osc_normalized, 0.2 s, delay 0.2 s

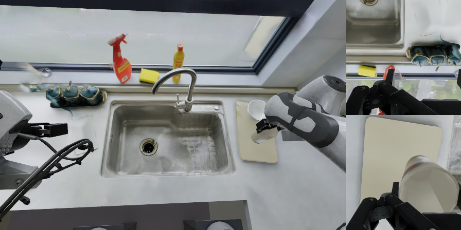R 417 -470 174, -1 1 -100, -1 100 1, 76. L 351 306 397, 48 -1 -88, 1 100 0, 89. Camera 151 1 867, 45 -8 -89, -4 -100 7

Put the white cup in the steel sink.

[-0.001, 0.000, -0.003, 0.000, 0.000, 0.000, 0.18, 0.000, 0.000, 0.000, 0.000, 0.000, 0.000, -1.00]
